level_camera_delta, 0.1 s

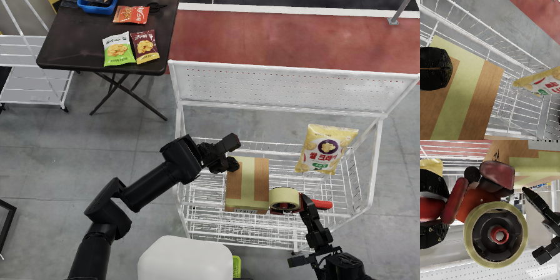R 326 1043 320, -27 -5 96, 8 -100 -3, 30. L 106 1086 462, 59 79 19, 29 1 -96, 0. Camera 1218, 0 88 47, 100 0 0

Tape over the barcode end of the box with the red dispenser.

R511502499500501500470 L497506497499500501500
